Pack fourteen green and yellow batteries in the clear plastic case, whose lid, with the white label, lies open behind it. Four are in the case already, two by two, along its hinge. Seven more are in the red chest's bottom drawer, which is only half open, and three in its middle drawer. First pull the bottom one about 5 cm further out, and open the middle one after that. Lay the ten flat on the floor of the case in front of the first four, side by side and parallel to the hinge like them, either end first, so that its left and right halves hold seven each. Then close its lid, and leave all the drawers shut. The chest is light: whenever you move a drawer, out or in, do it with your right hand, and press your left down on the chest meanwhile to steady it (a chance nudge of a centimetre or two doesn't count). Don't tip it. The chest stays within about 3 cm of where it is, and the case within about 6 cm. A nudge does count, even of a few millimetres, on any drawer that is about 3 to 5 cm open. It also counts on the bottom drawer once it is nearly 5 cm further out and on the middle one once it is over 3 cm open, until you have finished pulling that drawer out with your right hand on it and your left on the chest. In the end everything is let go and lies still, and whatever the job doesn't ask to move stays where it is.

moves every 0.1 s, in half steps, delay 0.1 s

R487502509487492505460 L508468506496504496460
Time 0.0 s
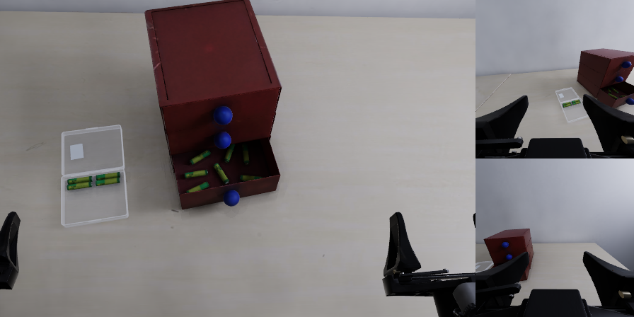C562 R569615296490500600599504510100 L426630295505523597599510493100

R471506517476486508460 L516436512488506492460
R446510531456476512461 L532394534482510487460
R430514541446472514481 L544372551477512484460
R418522549440474513493 L557372575474514480460
R412530550438478507500 L566382588472514480464
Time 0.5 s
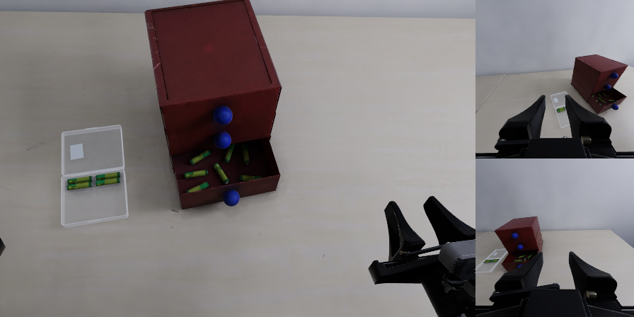C562 R560619302476525594597513521046 L431612300512533594599504486028

R412540548443484503500 L576404603471512481480
R412544546446488496500 L583420612470510483500
R415550541455492491500 L590444620471510486500
R417554537460494487500 L594458625472508488500
R418560531465496485500 L604482623471508490500
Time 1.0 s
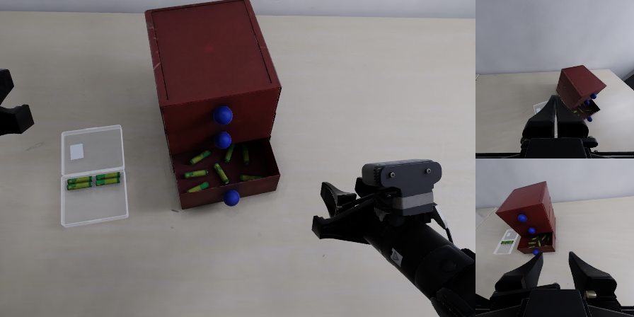C562 R541630312466560573594523525046 L447592323524549584597490478000

R420562527469496482500 L612498620472508488500
R420566521474496480500 L617522616473508491500
R422566517478498482500 L618530608475506492500
R425570512481498479500 L623546599475506492500
R427574508484500479500 L625560591474504494500
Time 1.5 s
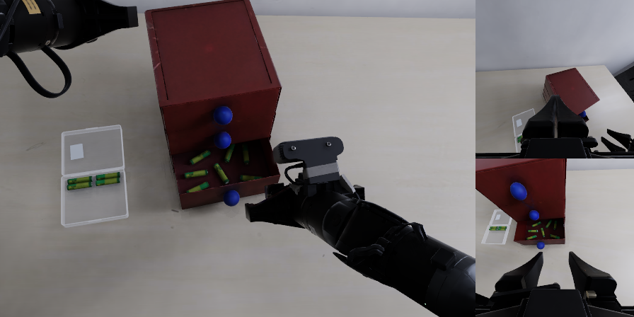C562 R524646316474579556596515524046 L470595349530563571595481476000

R436568504487500480500 L615568575476504495500
R444562501491500482500 L604568561479504494500
R462544501495500487500 L576552540484502496500
R475528501496500489500 L555536525487502496500
R483516503499500493500 L536520513493500496500
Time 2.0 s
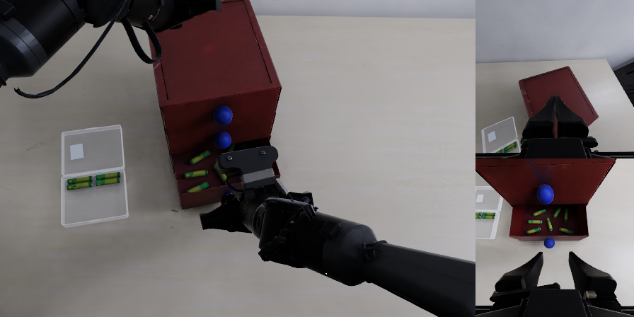C562 R513660316483586548597505524046 L490608363533573560594477476000

R486512502 L527512509
R492508503 L521506504
R496502503 L513502500
R498498504 L509498500
R498496504 L507496499
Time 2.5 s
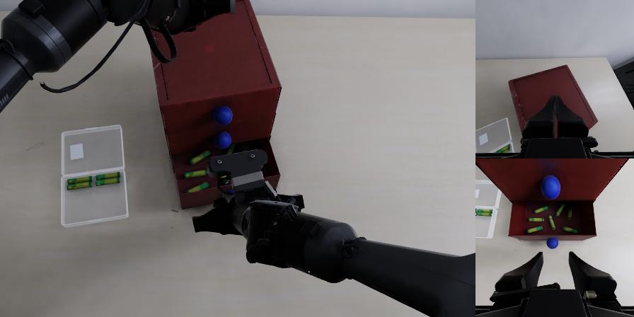C562 R511662316485587547597504524046 L494611365534574558594475477000

R498496504 L506496501
R498496504 L506496501
R498496504 L506496501
R498496504 L506496501
R498498504 L506496501
L507498499
L507500499
L504500500
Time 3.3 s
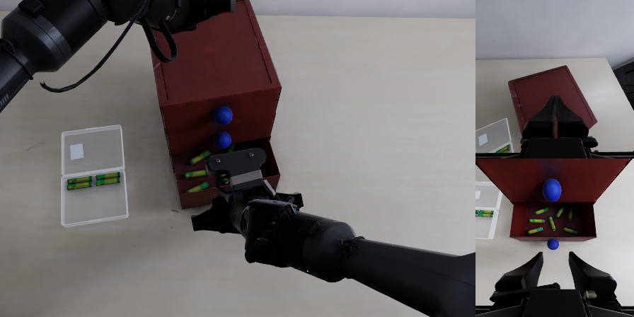C562 R510662316485587548597503524046 L494611365534574558594475477000

L504500500
L504500500
L504500500
L504500500
L504500500
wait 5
R497508505 L500516504
R495516511 L501534507
R491528518 L500552509
R488536523 L500560509
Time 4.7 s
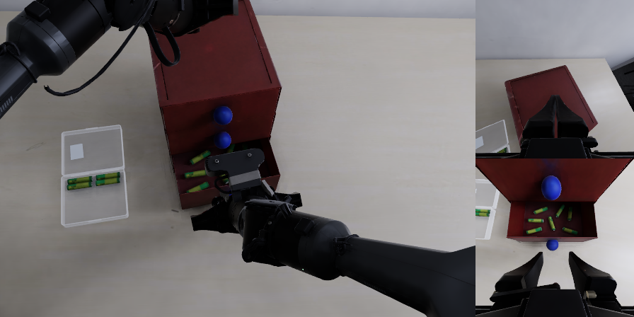C562 R510664317487587548597502524046 L495613365534573559594474477000

R485536526 L499554506
R487532527 L498542504
R491524522 L496530503
R493518519 L497524501
R496510513 L497516501
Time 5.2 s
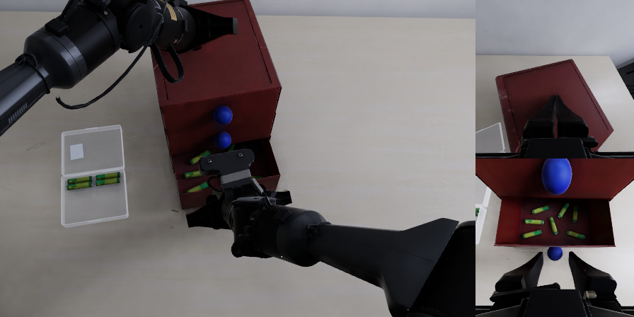C562 R508671321487587548597501525046 L495622367534573559594474477000

R498504508 L496512498
R499500506 L496508498
R500500504 L496506498
R500500504 L496506498
R500500504 L496506498
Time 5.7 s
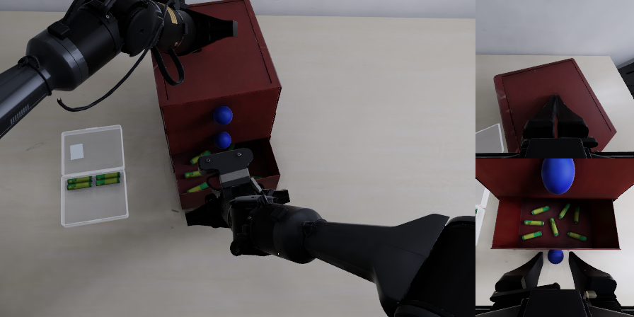C562 R507672321486587548597501525046 L495623367534573559594474477000

R500500504 L496506498
R500500504 L496506498
L496506498
L496506498
L497506496
L497504496
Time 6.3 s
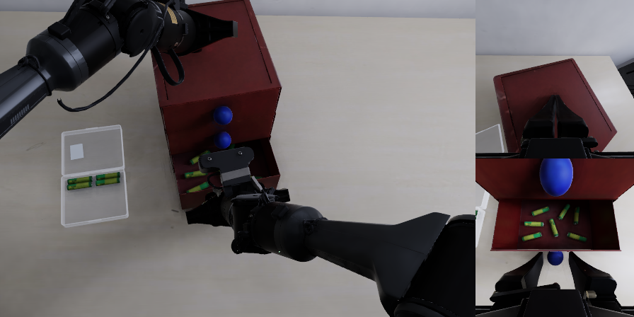C562 R507672322486587548597502525046 L496623367534573559594475477000

L497504496
R501500498500502500470 L497510496
R500500500500502500470 L498516495
R500500500500502500484 L498520495
R501500498500500500488 L498526495
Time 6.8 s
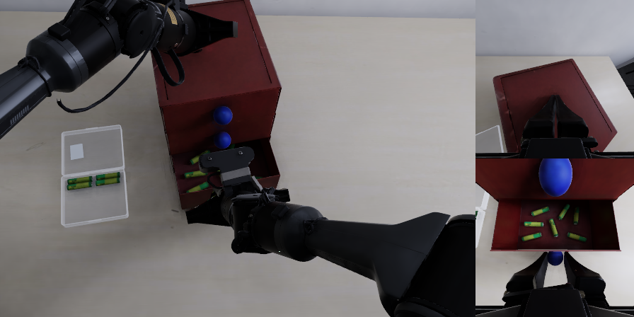C562 R507672322486587548597503524028 L496623367535572560594474476000

R501500498500500500488 L498526495
R500500500500502500488 L496524494493500501500
R503500495 L496524491492500503500
R504500488 L496526491492500503500
R506500479 L496526491492500503500
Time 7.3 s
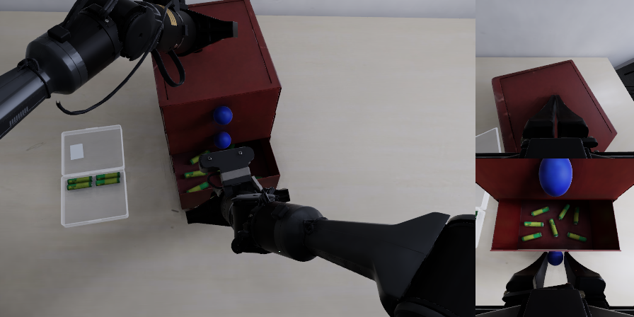C562 R507672322486587548597503524028 L496623367536571561593474476000

R509500469 L496524491492500503500
R512500457 L496526491491500504500
R513500451 L496526491491500504500
R514500449 L496524491491500504500
R514500449 L496524491491500504500
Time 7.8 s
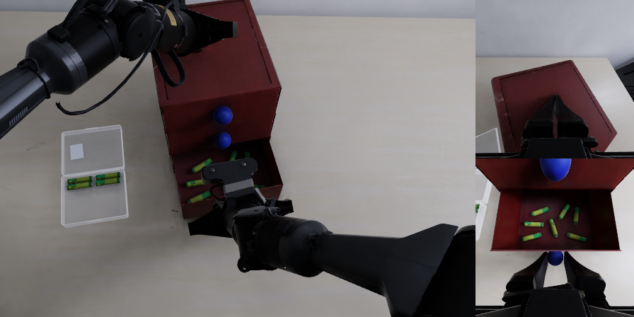C562 R509672317486586548597503524028 L496623367536571561593473476000

R511500454 L496526491491500504500
R512500459 L496524491491500504500
R510500467 L496524491491500504500
R507500472 L496524491491500504500
R505500480 L496524491491500504500
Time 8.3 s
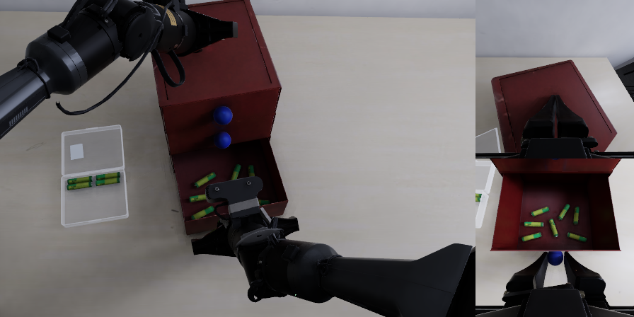C562 R510672310486586548597503524028 L496623367536571561593473476000

R504500487 L496524491491500504500
R504500488 L496524491492500503500
R504500488 L496522494494500504500
R503500490 L496520494494500504500
R503500490 L496520494494500504500
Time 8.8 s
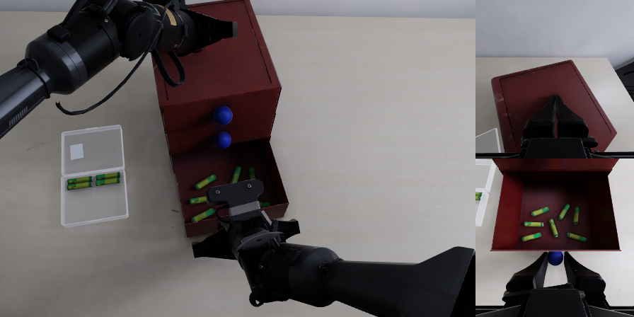C562 R511672309486586548597503524028 L496623367536571561593473475000

R503500490 L496520494494500504500
R503500490 L496520494494500504500
R503500490 L496520494494500504500
R503500490 L495520493494500504500
R503500490 L496520494494500504500
R503500490 L496520494494500504500
R503500495 L496518494494500504500
R502500496 L496518494494498504500
L496520494494498504500
L494520495494498504500
R501500498500500500514 L494522495495500502500
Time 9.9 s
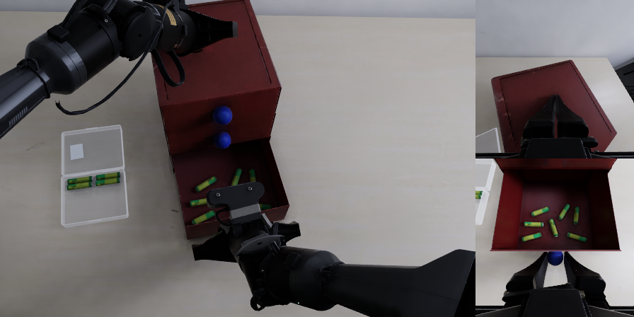C562 R511672308486586548597503524028 L496623367536571561593473476000

R501500498500500500514 L494526495494500504500
R503500499500500500509 L496526496494500504500
L496526494494500504500
R504482493 L496526494494500504500
R505468485 L496526494494500504500
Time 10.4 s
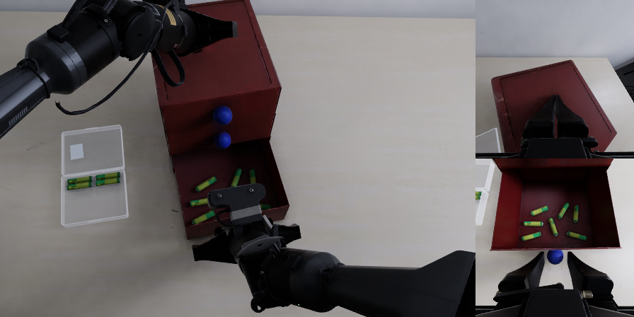C562 R511672308485586548597504522041 L496623367536571561593473475000

R530438493503500499500 L496526494494500504500
R557418506504504500500 L496526494494500504500
R591402523509506504500 L496512494494500504500
R613398534511510505500 L496496496
R629402528514510507500 L496484496495500502500
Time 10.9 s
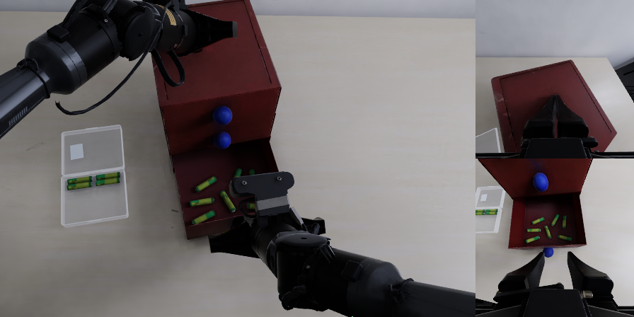C562 R519656308482584552598510519041 L496623367536571561593473476000

R632404518517510506500 L497470496
R636408500523508507500 L498472499
R636410487528508507500 L501474503
R632416467537508503500 L502474505505498498500
R629418452544506497500 L501474507506498496500
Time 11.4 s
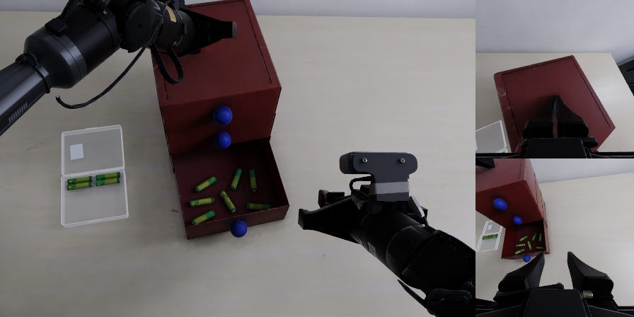C562 R547634309480572567598517510041 L495623365534575556594475477000

R610430441547506490500 L503464508506498496500
R593436434551506483500 L502456510506498496500
R562454448548506479500 L502450510508498497500
R547468463542504478500 L502444510509500496500
R525482481526506479500 L503444513512500495500
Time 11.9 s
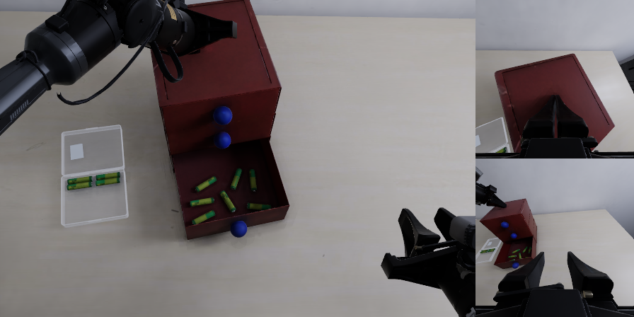C562 R566620298486545588599512509041 L495623365533577554594475478000

R514482489514504485500 L505444513514500494500
R507482490507502490500 L505444516515498492500
R503484495506500492500 L505444516515498492500
R502486496505500494500 L505444516515498492500
R502486501504498496500 L507444517517500493500
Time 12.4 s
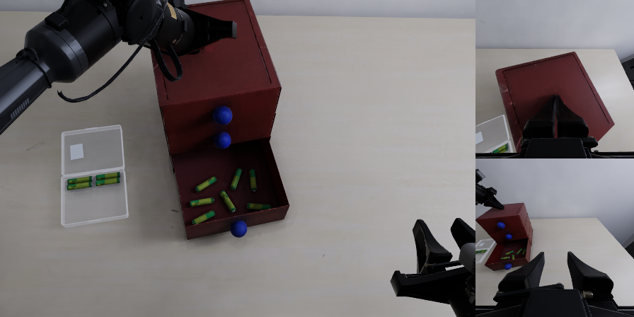C562 R569619295491539591600505508041 L495623364532579552595476478000

R502486501503498495500 L507444517518500491500
R504488502 L507444517518500491500
R504488502503500495500 L507444517518498491500
R503486504504500496500 L506444519518498491500
R503486504504500496500 L506444519518498491500
